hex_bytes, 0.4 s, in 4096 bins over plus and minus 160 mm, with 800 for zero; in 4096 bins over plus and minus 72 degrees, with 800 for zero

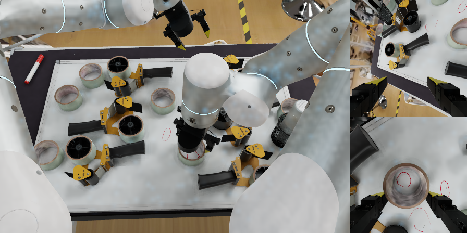R 66 848 401, 0 100 0, -87 0 49, 84. L 73 715 734, 47 88 1, -86 46 -19, 86. Camera 894, 0 86 51, 100 0 0

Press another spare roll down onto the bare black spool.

7FE7EE4FF7FD800800723800800800800800800000
